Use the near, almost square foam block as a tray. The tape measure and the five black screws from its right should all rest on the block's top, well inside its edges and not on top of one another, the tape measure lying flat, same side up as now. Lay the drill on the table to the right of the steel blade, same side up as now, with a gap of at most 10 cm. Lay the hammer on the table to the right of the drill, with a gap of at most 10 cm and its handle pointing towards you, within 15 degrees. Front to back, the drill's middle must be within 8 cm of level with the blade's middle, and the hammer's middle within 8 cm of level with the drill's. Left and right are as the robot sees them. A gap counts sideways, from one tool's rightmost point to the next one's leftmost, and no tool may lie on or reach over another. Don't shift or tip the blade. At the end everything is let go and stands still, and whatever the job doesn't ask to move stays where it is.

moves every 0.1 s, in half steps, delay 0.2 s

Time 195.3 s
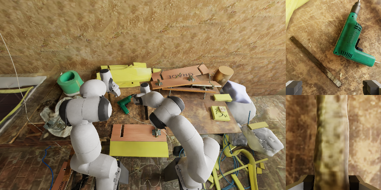C552 R505765428503600500600497506040e533650334 L425722424500600499586500449076e435616318

R491532505
R495518504
R498504501
hold
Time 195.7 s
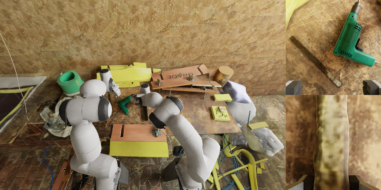C552 R504770429500600499600500506040e533653336 L425722424500600499586500449076e435616318

hold
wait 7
R501502497500500500527
R501502497500500500527
R501502497499500498526
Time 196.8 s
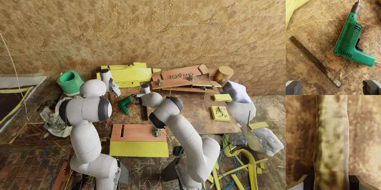C552 R503770429499600499600501507040e533653336 L425722424500600499586500449076e435616318

R504502494497500499508
R504502494
R504502494
R504502494
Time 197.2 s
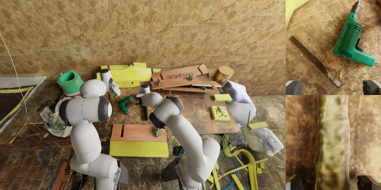C552 R503770430499600501600501506065e533653336 L425722424500600499586500449076e435616318

R504502494
R504502494
R502478495
R501454497
